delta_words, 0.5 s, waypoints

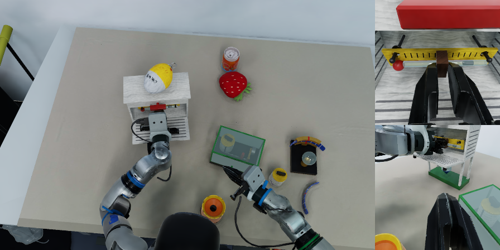R 116 889 292, -73 18 66, 67 0 75, 0. L -83 897 481, -9 22 97, 100 -1 10, 12. Camera 1058, 1 90 44, 100 -1 0

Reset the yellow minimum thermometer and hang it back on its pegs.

R up 1 near 1 tipaway 0 L tipaway 0 open 16
